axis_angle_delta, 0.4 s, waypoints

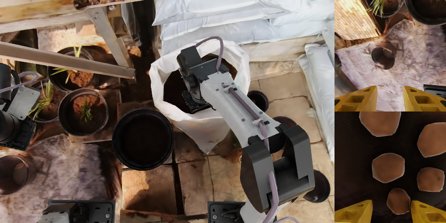R 362 -130 191, 6 -15 -99, 40 -90 16, 38. L 230 334 390, 7 40 -92, -25 -88 -40, 25. Camera 166 -21 881, 22 1 -97, 1 -100 -1

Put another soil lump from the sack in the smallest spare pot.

right position: 0.0 -0.3 -0.5; rotation: -0.91 0.30 -0.28 1.3; gripper: 3.3
left position: 0.0 0.0 0.0; rotation: -0.46 0.82 0.35 0.1; gripper: 2.6
